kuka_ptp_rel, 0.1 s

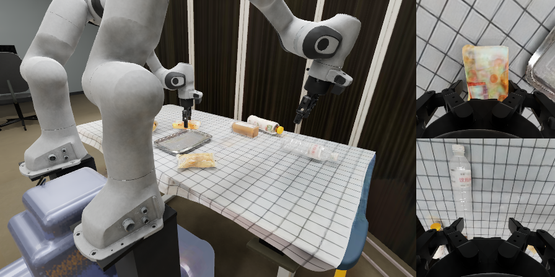R joints -10 22 -18 -106 22 119 6, 563 -482 177, 1 24 -97, -100 1 -1, 85. L joints -6 33 -6 -116 6 149 -3, 584 130 17, 0 0 -100, -84 -54 0, 85. Camera -227 -675 411, 72 58 -39, 63 -78 0

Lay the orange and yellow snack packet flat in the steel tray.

R: PTP_REL {A1 -1.28, A2 2.83, A3 0.42, A4 3.75, A5 0.87, A6 -1.41, A7 -0.55}
